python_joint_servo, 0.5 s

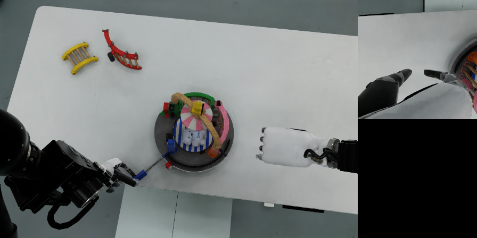R joints 134 -44 -74 106 -108 -30 27, 304 -215 109, -7 -9 -99, 8 99 -9, 20, tips -25 137 200, -32 175 214, -39 127 163, -60 130 156, -82 134 150. L joints -106 15 60 -121 -49 29 -6, 231 132 -4, -7 -78 -62, 50 51 -70, 13, tips 28 119 189, 30 169 199, 37 127 148, 58 132 142, 80 136 135. Camera 184 -1 773, 29 4 -96, 9 -100 -1
right.servo_j([2.340, -0.771, -1.292, 1.844, -1.884, -0.517, 0.477])
right.gripper.move(0.020)
right.move_thumb(-0.025, 0.137, 0.200)
right.move_index(-0.032, 0.175, 0.214)
right.move_middle(-0.039, 0.127, 0.163)
right.move_ring(-0.060, 0.130, 0.156)
right.move_little(-0.082, 0.134, 0.150)
left.servo_j([-1.847, 0.260, 1.051, -2.104, -0.849, 0.502, -0.104])
left.gripper.move(0.013)
left.move_thumb(0.028, 0.119, 0.189)
left.move_index(0.030, 0.169, 0.199)
left.move_middle(0.037, 0.127, 0.148)
left.move_ring(0.058, 0.132, 0.142)
left.move_little(0.080, 0.136, 0.135)

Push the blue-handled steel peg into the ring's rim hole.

right.gripper.move(0.025)
right.move_thumb(-0.025, 0.138, 0.199)
right.move_index(-0.032, 0.174, 0.214)
left.servo_j([-1.879, 0.198, 1.075, -2.076, -0.907, 0.450, -0.118])
left.gripper.move(0.000)
